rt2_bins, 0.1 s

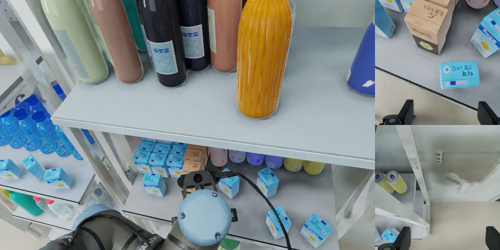R 377 -347 418, 48 -2 -88, -1 -100 2, 88. L 309 113 103, 34 14 -93, 36 -93 -1, 76. Camera 72 10 757, 61 26 -75, 25 -96 -12

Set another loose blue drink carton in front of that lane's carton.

0 128 128 128 128 128 128 0 127 123 128 127 126 130 34
